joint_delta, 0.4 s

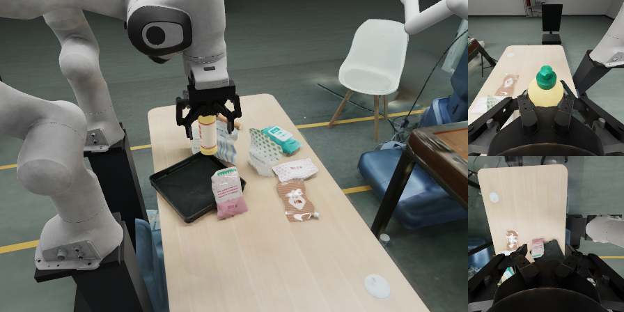R joints -1 -41 0 -152 0 112 45, 333 -257 460, 1 -1 -100, -100 2 -1, 85. L joints 1 -6 -6 -154 -70 126 95, 377 74 305, 0 -76 -65, -100 0 0, 61. Camera 232 -887 909, 19 75 -63, 97 -25 0

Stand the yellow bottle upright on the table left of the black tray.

L604452606445656416561460
